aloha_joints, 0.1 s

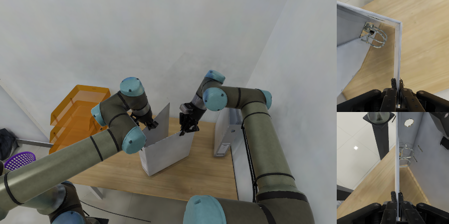R joints 88 -91 89 -72 -71 -310, 414 -100 345, -25 34 -91, 81 59 -1, 4. L joints 43 -101 104 -107 -86 -17, 435 65 339, 21 -12 -97, 48 88 0, 4. Camera -62 -56 986, 69 4 -73, 10 -99 4
[0.751, -1.754, 1.809, -1.869, -1.500, -0.292, 0.05, 1.536, -1.594, 1.558, -1.257, -1.244, -5.406, 0.05]

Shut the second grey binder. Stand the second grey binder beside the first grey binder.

[0.737, -1.762, 1.810, -1.863, -1.499, -0.304, 0.00, 1.560, -1.542, 1.498, -1.234, -1.260, -5.470, 0.00]
